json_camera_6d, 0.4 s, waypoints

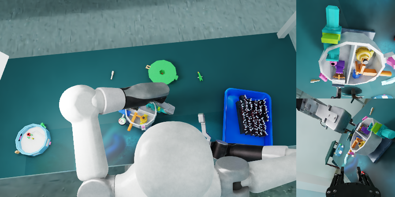R 99 175 1116, -92 -27 28, 30 -4 95, 34. L -75 27 1174, -41 19 89, -29 90 -33, 27. Camera 1260, -1 -36 -93
{"right": {"position": [0.099, 0.175, 1.116], "rotation": [0.248, -0.961, -0.124, 0.304, -0.044, 0.952], "gripper": 0.034}, "left": {"position": [-0.075, 0.027, 1.174], "rotation": [0.864, 0.389, 0.319, -0.285, 0.902, -0.325], "gripper": 0.027}}

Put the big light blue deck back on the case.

{"right": {"position": [0.100, 0.175, 1.116], "rotation": [0.248, -0.961, -0.125, 0.304, -0.045, 0.952], "gripper": 0.034}, "left": {"position": [-0.228, 0.092, 1.164], "rotation": [0.949, 0.038, 0.314, 0.058, 0.954, -0.293], "gripper": 0.030}}
